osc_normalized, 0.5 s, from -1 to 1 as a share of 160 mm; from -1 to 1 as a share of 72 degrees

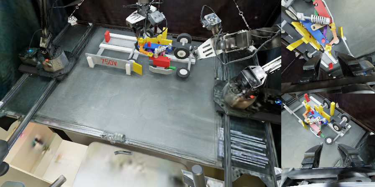R 55 -243 210, 50 49 -71, 70 -71 1, 44. L 146 23 195, 1 -2 -100, -86 52 -2, 43. Camera -563 -161 708, 57 15 -81, 25 -97 -1

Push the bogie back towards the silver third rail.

[0.000, 0.000, 0.000, 0.000, 0.000, 0.000, -0.49, 0.299, -0.304, 0.323, -0.309, 0.091, 0.262, -0.49]
